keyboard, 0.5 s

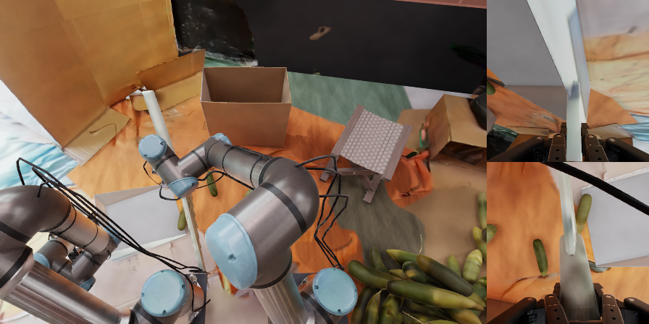R -269 968 534, -2 96 27, -99 2 -14, 42. L -610 1069 405, 1 63 78, -98 17 -12, 19. Camera 1239, -2 86 51, 100 2 0

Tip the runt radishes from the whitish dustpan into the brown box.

R> a22 r2 w17 e1 x42 L> x19
